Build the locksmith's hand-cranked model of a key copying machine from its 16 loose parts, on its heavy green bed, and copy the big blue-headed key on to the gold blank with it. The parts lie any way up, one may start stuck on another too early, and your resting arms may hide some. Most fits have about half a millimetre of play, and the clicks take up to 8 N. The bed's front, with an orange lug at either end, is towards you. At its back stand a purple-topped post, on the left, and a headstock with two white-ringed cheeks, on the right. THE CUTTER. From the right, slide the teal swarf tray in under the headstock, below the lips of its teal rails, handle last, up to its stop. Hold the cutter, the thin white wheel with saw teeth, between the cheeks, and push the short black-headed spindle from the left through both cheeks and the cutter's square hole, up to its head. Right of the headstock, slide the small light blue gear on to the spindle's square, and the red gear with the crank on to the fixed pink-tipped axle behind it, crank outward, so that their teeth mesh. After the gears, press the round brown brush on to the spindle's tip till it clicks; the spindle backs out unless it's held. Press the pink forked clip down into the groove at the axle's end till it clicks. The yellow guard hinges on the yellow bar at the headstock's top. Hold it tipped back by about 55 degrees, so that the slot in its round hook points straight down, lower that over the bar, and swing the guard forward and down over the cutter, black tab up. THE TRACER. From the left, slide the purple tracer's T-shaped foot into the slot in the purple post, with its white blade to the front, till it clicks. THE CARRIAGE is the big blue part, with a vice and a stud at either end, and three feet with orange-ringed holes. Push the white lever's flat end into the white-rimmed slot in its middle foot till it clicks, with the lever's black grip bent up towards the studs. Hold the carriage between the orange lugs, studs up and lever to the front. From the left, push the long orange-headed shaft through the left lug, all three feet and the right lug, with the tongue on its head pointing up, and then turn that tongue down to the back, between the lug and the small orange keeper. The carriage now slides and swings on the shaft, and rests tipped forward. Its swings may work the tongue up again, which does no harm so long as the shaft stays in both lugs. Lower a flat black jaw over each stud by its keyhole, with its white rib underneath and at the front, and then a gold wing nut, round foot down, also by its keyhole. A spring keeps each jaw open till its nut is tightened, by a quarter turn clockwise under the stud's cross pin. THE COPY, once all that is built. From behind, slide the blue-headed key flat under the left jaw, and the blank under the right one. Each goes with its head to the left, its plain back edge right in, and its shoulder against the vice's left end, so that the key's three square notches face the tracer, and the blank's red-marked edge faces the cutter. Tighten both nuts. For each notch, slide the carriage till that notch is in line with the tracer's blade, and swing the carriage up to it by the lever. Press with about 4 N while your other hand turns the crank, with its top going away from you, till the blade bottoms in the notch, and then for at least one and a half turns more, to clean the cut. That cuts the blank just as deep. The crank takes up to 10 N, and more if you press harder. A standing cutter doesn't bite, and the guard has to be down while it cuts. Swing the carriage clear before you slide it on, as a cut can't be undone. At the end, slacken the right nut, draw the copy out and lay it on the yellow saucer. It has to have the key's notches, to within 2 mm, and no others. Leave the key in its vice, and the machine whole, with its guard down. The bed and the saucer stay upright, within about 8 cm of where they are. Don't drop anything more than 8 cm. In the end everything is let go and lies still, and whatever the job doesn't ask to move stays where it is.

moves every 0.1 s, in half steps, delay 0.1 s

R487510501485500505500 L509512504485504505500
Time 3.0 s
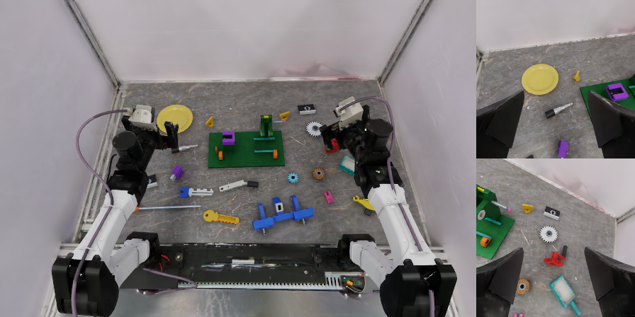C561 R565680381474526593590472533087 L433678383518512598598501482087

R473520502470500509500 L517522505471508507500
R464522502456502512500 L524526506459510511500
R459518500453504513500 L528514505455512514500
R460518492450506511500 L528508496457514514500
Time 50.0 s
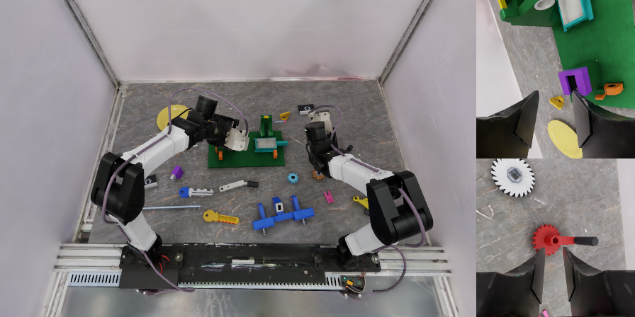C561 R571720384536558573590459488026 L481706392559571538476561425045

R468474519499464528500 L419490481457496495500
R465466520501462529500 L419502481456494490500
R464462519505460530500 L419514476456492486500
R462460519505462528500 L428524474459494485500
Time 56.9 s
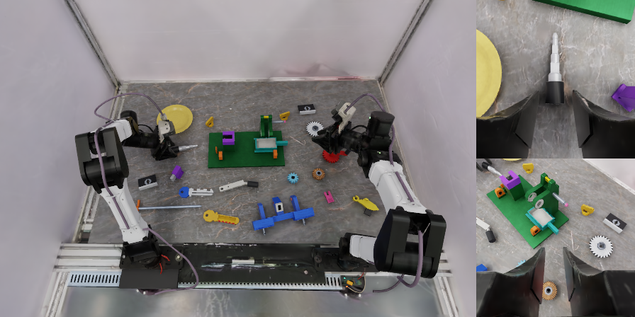C561 R552694379427529562565502576026 L430734391577559524528501404045

L498500499499500502460
L498500499500500500465
L500500500500500500477
L499500502502500501477
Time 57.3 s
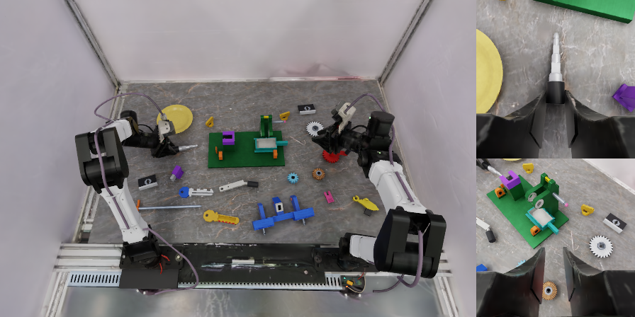C561 R552694379427529562565502576026 L430734391577559524528501404023

L500500500502500501477
L500500500
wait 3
R506512522490512498540 L494480498
R512524542481522494540 L488460497
R519538562473532493540 L490432498501494498490
R525542578469538491523 L492402499504490495490
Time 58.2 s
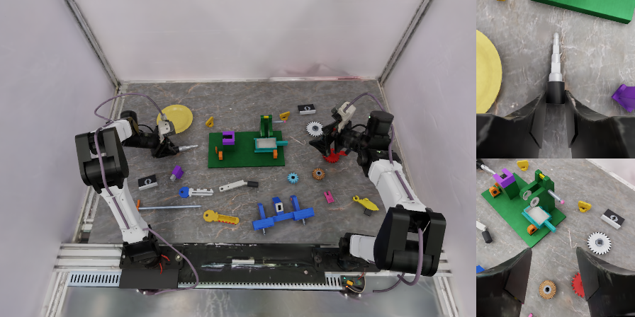C561 R553696382431532565569504572066 L430734390578559523528500404024

R524532562475532492518 L495398507509490495490
R524532560477534492508 L500386504515482489490
R525534558478536491500 L508386497516474483490
R520530554480532491500 L512402492515474480490
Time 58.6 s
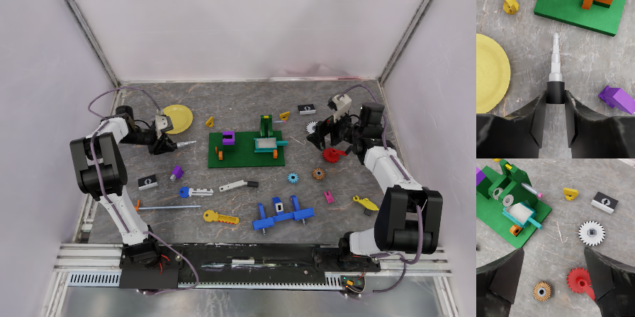C561 R556702390442544569579509560086 L431724389576558527533501406024

R523536558478536491500 L518394493518472473490
R527538559479538489500 L522388499521472470490
R523530553482534490500 L522404499519476471490
R523538558481536488500 L524394495521474470490
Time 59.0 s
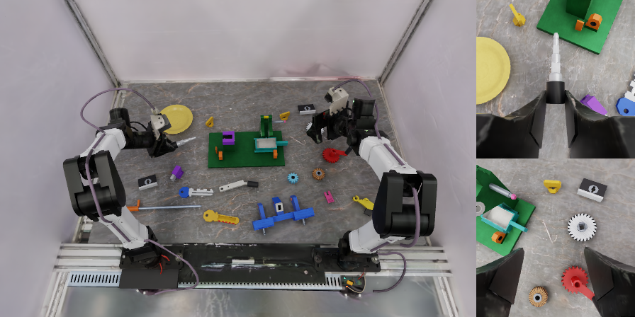C561 R559708397455554572588511547086 L433714384576552539546501411024

R525544558480540485500 L524386495524474469490
R520532550486534487500 L520406498520480474490
R523538549487536486500 L518406503521484476490
R524538545487536486500 L514418508519488480490
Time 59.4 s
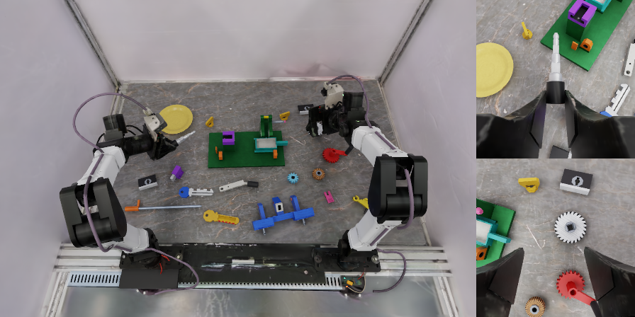C561 R562714404470563572594508532086 L436704380574543553558501419023

R522530546490534487500 L514438502514490482490
R517532542492528488500 L515440500514494487490
R513530531493524491500 L514440504517496490490
R511526531497520492500 L512446503517496492490
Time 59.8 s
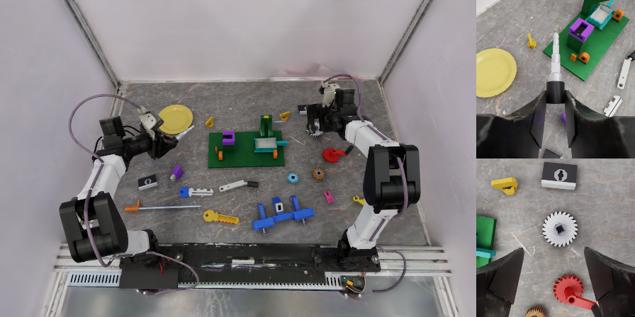C561 R564720409483569571598504519086 L437699379572536559563498423023

R507522529499516493500 L507452503516496494490
R505512524500512496500 L504458506513498495490
R501506524503508497500 L502462512513500499490
R497504527505506498500 L500468511513500499490
